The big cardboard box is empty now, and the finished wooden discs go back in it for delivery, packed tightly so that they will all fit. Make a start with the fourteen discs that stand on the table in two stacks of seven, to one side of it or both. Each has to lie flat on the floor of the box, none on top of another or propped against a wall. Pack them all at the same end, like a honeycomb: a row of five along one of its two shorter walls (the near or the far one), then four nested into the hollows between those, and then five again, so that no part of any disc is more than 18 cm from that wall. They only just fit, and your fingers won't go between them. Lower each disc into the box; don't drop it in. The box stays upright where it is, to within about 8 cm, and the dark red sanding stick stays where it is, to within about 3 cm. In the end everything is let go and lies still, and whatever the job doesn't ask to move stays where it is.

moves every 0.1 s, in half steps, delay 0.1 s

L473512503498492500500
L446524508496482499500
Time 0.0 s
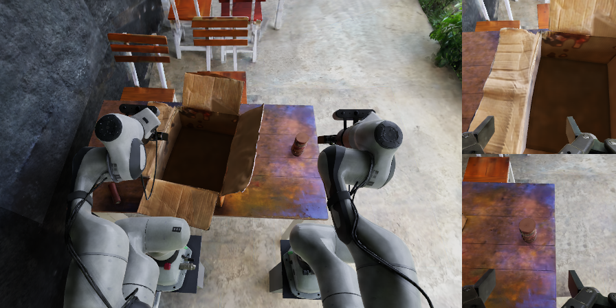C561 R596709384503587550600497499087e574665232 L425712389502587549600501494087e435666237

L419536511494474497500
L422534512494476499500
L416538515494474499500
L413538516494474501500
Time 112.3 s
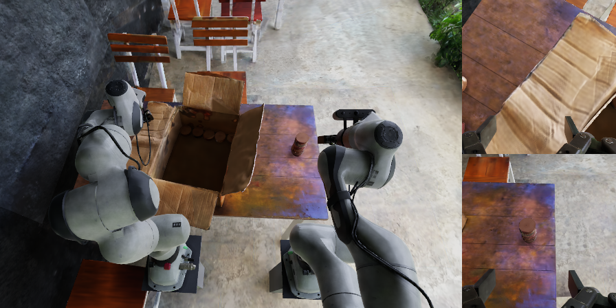C561 R596709384503587550600497499087e574665232 L397744420488597524587498550084e434637297

L412502471495480503500
L429502476495484503500
L426512480495484503500
L424520482496482501500
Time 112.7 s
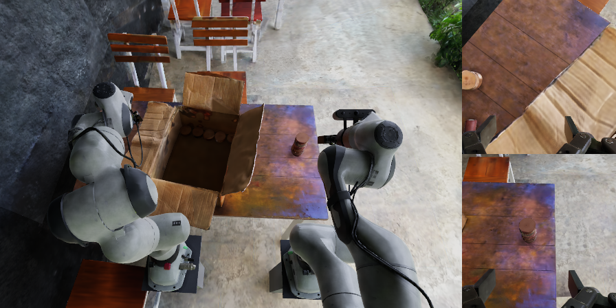C561 R596709384503587550600497499087e574665232 L385744416486597522581498559084e433637298

L412526481496480501500
L427522488497486504500
L427528490497486504500
L425534490497484504500
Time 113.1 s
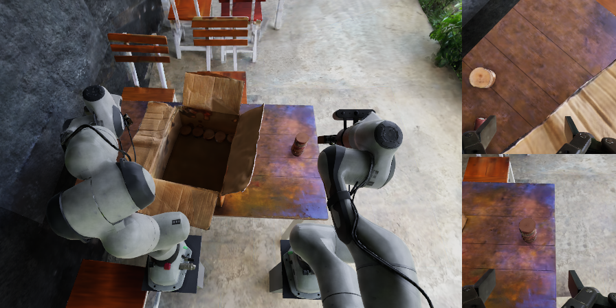C561 R596709384503587550600497499087e574665232 L376748413485597520576498565084e431637300

L417542486497482504500
L431534489499486504500
L433540489500486502500
L433546489500486502500
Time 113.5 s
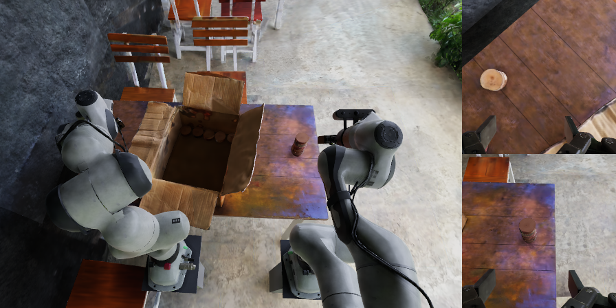C561 R596709384503587550600497499087e574665232 L366753411483597518570499572084e429637306

L425554486500484502500
L441542489498488502500
L441550489498488502500
L443554491500486502500
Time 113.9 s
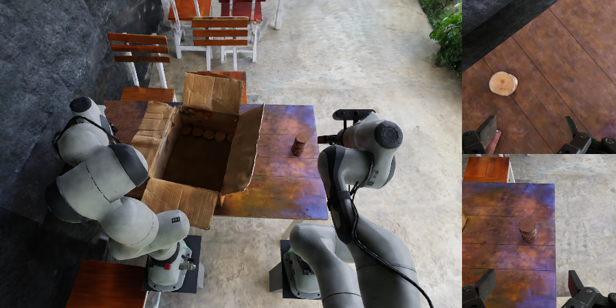C561 R596709384503587550600497499087e574665232 L357760408482597516564500577084e425638312

L435564488500484500500
L449552490500488500500
L451558491500488500500
L452562493500488498500
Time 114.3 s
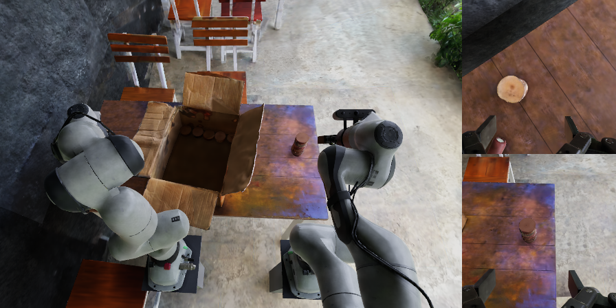C561 R596709384503587550600497499087e574665232 L348770406479597513558501581084e421641320

L449572490502486498500
L457558492502488498500
L459564490500492498500
L459568492500494498500
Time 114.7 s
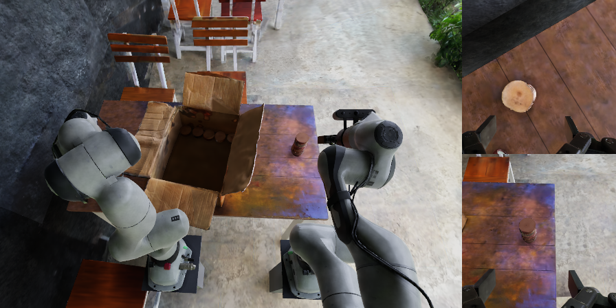C561 R596709384503587550600497499087e574665232 L342779404479597512553501585084e417644327

L459572492502494498500
L465562493
L471560494
L480552500
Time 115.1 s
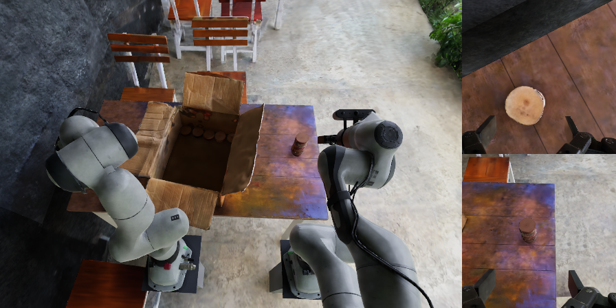C561 R596709384503587550600497499087e574665232 L337789401478597511549501587084e413648334

L485546503
L489540504
L491532502
L491526502
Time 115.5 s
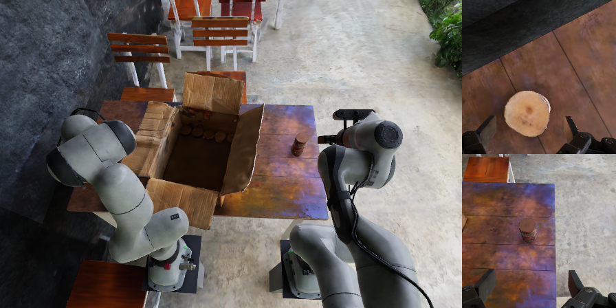C561 R596709384503587550600497499087e574665232 L335796401478597511549501587084e410651338

L493522503
L493520503
L493520503
L494522501
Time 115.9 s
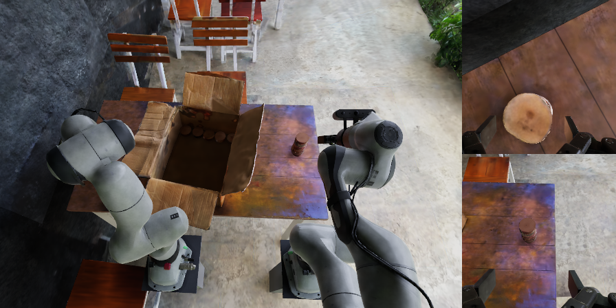C561 R596709384503587550600497499087e574665232 L335798401478597511549501587084e408653340

L496516501
L497512504
L497506504
L499502504
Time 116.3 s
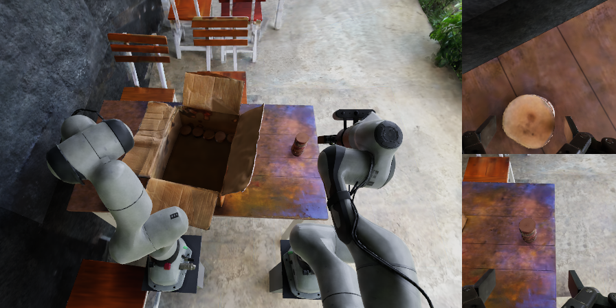C561 R596709384503587550600497499087e574665232 L334800401478597511549502587084e407654341

hold
hold
hold
hold
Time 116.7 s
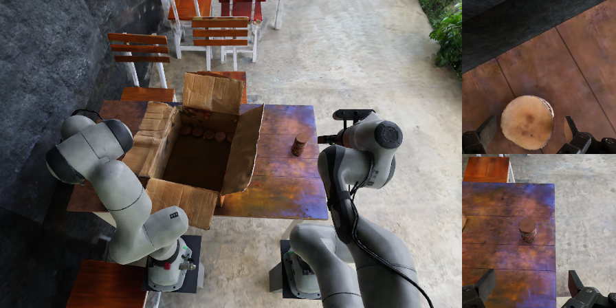C561 R596709384503587550600497499087e574665232 L334800401479597512549500587084e406654341

hold
hold
hold
hold
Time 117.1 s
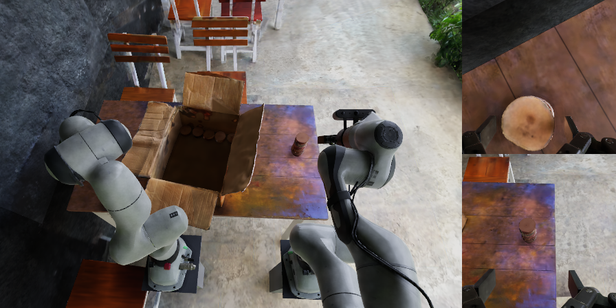C561 R596709384503587550600497499087e574665232 L334801401479597512550500586084e406654341

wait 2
L500500500500500500460
L500500500500500500460
L500500500500500500460
L500500500500500500472
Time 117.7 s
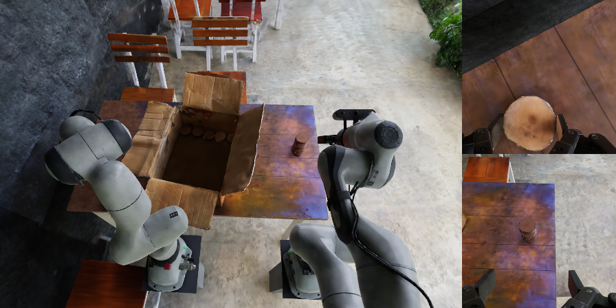C561 R596709384503587550600497499087e574665232 L334801401479597513550500586065e406654341

L500500500500500500477
L500500500500500500477
L500500500500500500477
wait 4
L509452504
L517406505
L537364509498504500490
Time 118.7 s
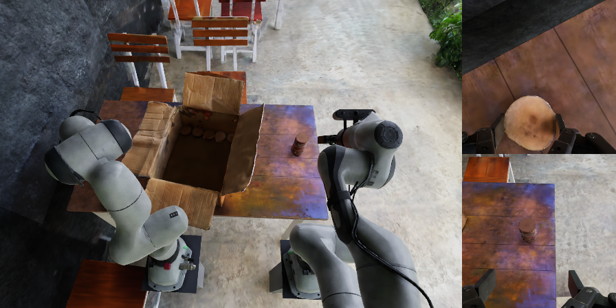C561 R596709384503587550600497499087e574665232 L334798402479597513551499586063e408652338

L556336505496508499490
L552368496496506499490
L565376488498506498490
L577384480496508499490
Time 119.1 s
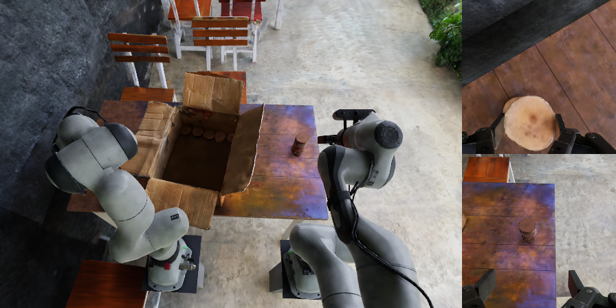C561 R596709384503587550600497499087e574665232 L339778408480597515555499583063e416645329

L595382481496512499490
L611374484496516499490
L627376485496518499490
L636384483498518500490
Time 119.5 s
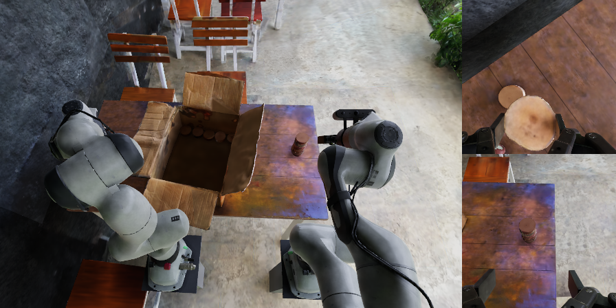C561 R596709384503587550600497499087e574665232 L349763410482597516562499578063e422640318

L628408481498516502490
L616432477498512502490
L604450475495510503490
L576468474495506503490
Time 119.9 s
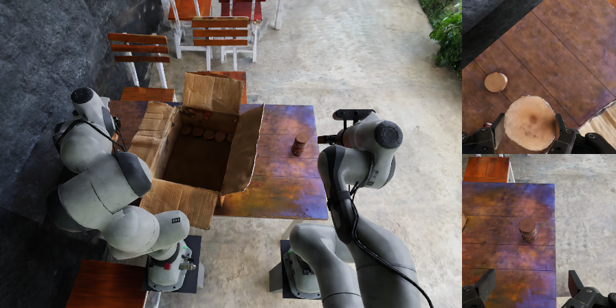C561 R596709384503587550600497499087e574665232 L367749412485597518570498571063e429637304

L574474475495506503490
L578476476497506504490
L590474478497508504490
L576476476497506504490
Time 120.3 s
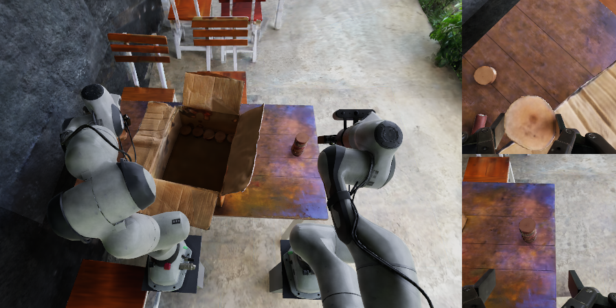C561 R596709384503587550600497499087e574665232 L380746413486597519576498565063e432637299

L580478476497506504490
L582482475497506504490
L592484477497506504490
L576486476
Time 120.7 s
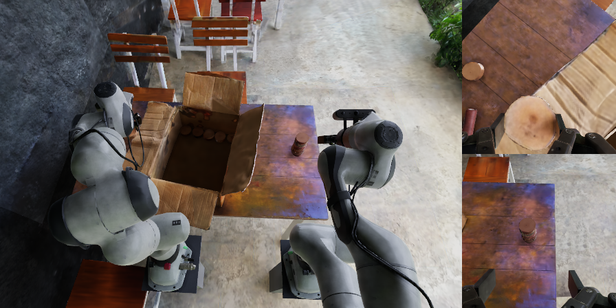C561 R596709384503587550600497499087e574665232 L391744414487597519579498561063e434637295

L577490478497504504490
L579494478499506504490
L591498481500506502490
L575498478
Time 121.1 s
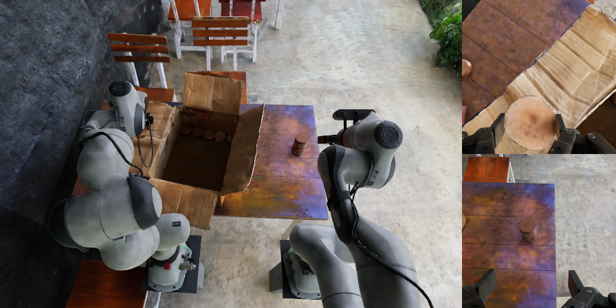C561 R596709384503587550600497499087e574665232 L404743415488597520583499555063e436637292

L577502480500504502490
L579506482500504502490
L588510486500506500490
L572508487
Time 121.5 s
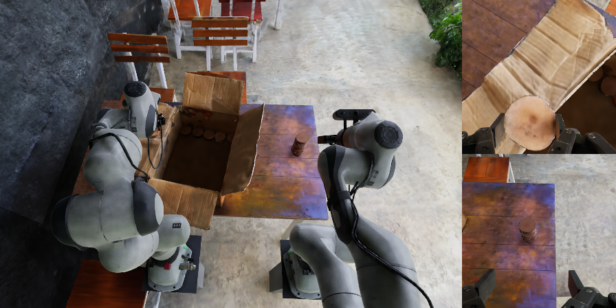C561 R596709384503587550600497499087e574665232 L414745415488597520586500551063e437637292

L573514491502504500490
L574522496502504500490
L583530502502506500490
L567530500
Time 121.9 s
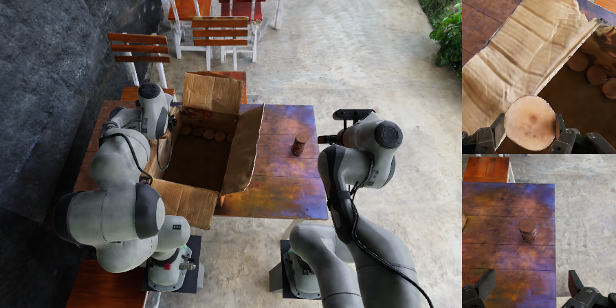C561 R596709384503587550600497499087e574665232 L426746416489597521589500545063e437637292

L564542508500504500490
L560554515500506500490
L565564521500508500490
L552556516
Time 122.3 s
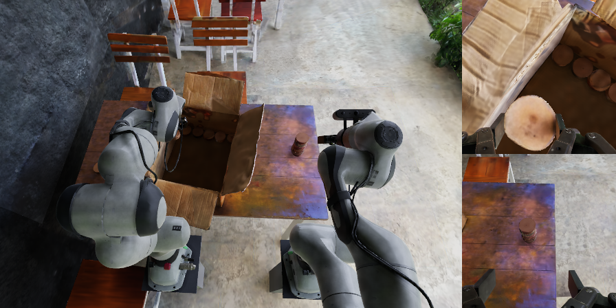C561 R596709384503587550600497499087e574665232 L436751418491597522592500540063e438637296

L545564519500504500490
L536570525500504500490
L535578531502506502490
L526566525
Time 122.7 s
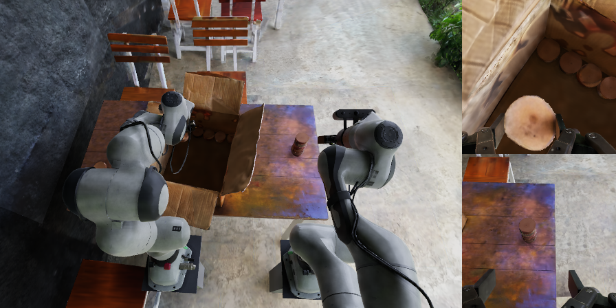C561 R596709384503587550600497499087e574665232 L443761421493597523594499535063e438637305

L521572528499504504490
L514576531499506504490
L511584537501506504490
L508570532
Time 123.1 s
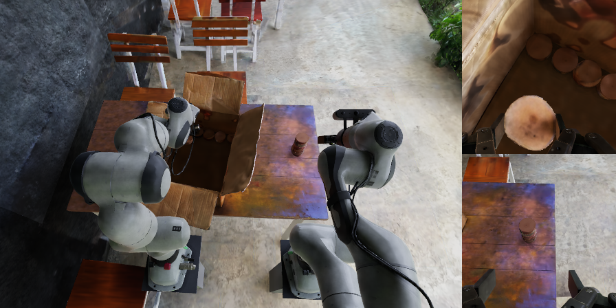C561 R596709384503587550600497499087e574665232 L447771424494597523595499530063e438638315

L502576531
L496580532500500502490
L490586531
L489574526
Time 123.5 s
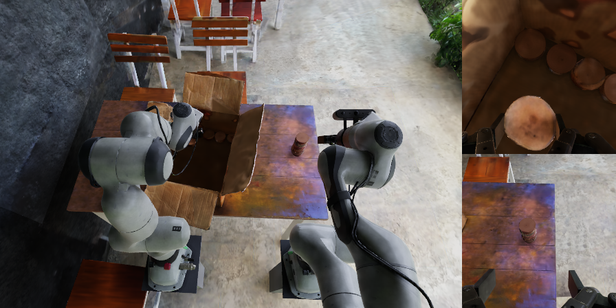C561 R596709384503587550600497499087e574665232 L449782427495597523596499527063e437642327

L490570522
L492560519
L495552515
L496544511
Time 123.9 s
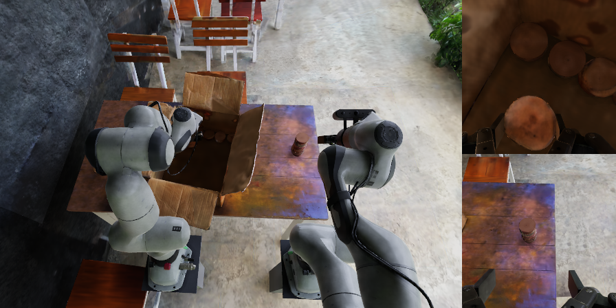C561 R596709384503587550600497499087e574665232 L447794430495597522596499527063e436646338

L498536510
L499530508
L499524508
L497522506
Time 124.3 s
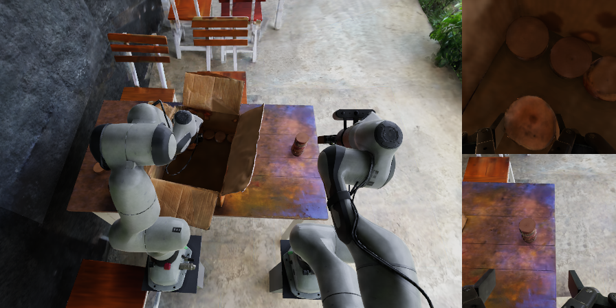C561 R596709384503587550600497499087e574665232 L447798430495597522596499527063e437649342

L497522506
L497522506
L497520506
L497514506
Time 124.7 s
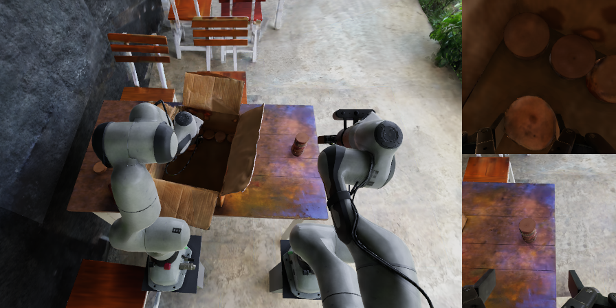C561 R596709384503587550600497499087e574665232 L447801431495597522596499527063e437650345

L499508504
L497504504
hold
hold
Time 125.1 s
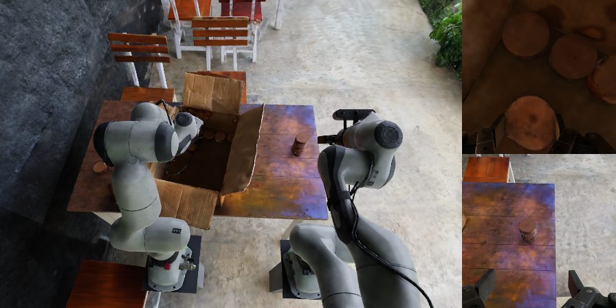C561 R596709384503587550600497499087e574665232 L447802431495597522596499527063e437651346

hold
hold
hold
hold
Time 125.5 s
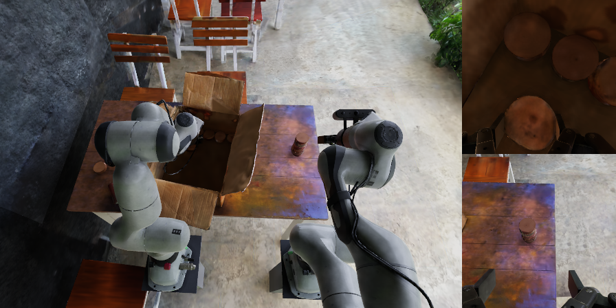C561 R596709384503587550600497499087e574665232 L447802431493597523596500528063e438651346

hold
hold
hold
L500500500500500500516
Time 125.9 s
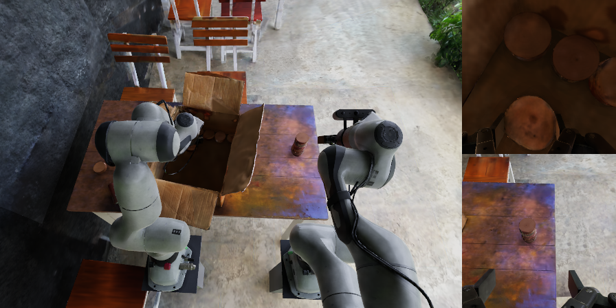C561 R596709384503587550600497499087e574665232 L447802431493597523596500528063e438651346

L500500500500500500516
L500500500500500500516
L500500500500500500511
hold
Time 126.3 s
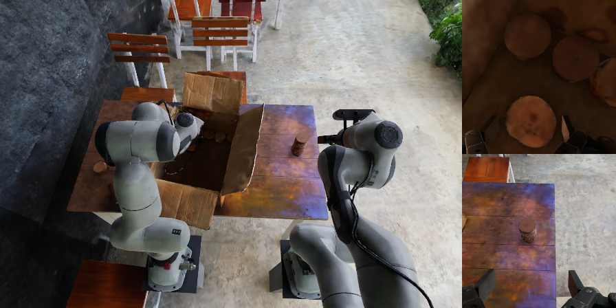C561 R596709384503587550600497499087e574665232 L447802431493597523596500528078e438651346

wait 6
L508492471
L513482443
L515478432498500500500
L517466412
